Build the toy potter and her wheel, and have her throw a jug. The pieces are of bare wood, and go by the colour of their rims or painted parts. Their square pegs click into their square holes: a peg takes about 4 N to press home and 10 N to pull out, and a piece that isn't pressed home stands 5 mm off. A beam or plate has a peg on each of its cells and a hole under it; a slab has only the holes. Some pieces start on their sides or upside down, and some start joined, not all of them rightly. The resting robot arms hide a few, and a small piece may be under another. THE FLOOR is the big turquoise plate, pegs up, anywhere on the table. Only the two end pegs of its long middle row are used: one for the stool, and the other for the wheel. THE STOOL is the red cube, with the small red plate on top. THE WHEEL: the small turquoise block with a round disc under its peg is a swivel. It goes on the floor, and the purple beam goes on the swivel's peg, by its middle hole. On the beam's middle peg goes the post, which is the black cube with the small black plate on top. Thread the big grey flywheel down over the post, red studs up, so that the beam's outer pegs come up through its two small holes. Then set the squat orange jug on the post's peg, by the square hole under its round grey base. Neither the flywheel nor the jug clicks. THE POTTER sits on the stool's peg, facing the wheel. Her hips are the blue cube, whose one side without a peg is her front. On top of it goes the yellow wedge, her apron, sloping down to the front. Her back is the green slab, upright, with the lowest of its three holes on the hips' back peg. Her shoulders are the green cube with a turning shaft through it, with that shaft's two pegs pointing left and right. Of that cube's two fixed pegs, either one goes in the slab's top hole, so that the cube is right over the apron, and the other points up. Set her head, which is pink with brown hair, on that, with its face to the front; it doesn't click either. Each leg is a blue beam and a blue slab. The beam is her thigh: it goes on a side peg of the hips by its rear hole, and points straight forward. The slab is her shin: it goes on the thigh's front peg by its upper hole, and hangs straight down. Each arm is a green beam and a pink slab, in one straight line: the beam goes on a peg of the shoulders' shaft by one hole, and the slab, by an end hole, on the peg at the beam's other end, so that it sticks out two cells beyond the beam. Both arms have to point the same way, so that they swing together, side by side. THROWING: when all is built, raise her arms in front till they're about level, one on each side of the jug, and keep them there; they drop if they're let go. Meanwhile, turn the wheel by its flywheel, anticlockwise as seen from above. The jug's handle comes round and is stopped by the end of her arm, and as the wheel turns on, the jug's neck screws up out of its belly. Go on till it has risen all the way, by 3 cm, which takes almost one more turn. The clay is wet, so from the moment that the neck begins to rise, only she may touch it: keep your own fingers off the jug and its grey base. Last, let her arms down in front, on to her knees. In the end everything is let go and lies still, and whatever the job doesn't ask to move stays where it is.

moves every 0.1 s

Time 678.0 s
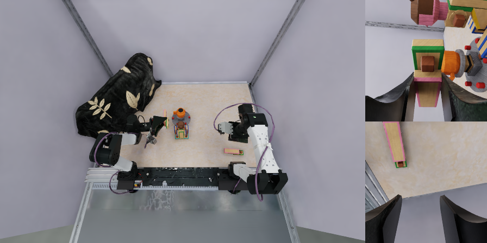C561 R570698334493599514513487598054 L465698362600500506500600490031

R538563489496495490500 L511515490518507499490
R537564492497496491500 L512522490507504499490
R533560492497496493500 L511521488501504500490
R528556492497497494500 L508518488498503500490
R519543493497497496500 L504510491
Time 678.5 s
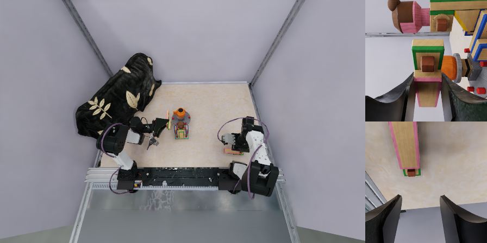C561 R582726326499600503512497599054 L468703362600499501501600504031

R512533493497497497500 L502508492
R506518494498497498500 L502510492497501501490
R503510492498498498500 L502511492496501501490
R502504491 L502511492496501501490
R501502491 L502511492495501501490
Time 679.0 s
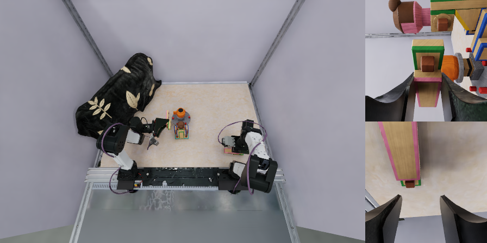C561 R584733326500600502511498599054 L468702362600499501501600505031

R501501490 L502510492495501501490
R501501490 L502510492495501501490
R501501490497499499500 L502510492496501501490
R501501490497499499500 L502509492496501500490
R501501490497499499500 L502509492496501500490
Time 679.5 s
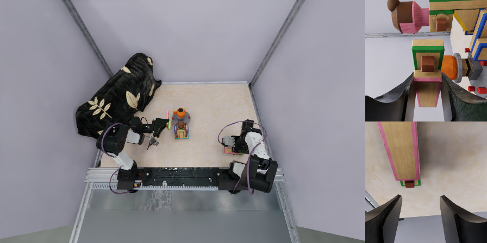C561 R584733327500600502511498599054 L468703362600499501501600505031

R501501490497499499500 L502508492497501500490
R501501490497499499500 L502510492496501501490
R501501490 L502511492495501501490
R500500492 L502511492495501501490
R500499494 L502510492495501501490
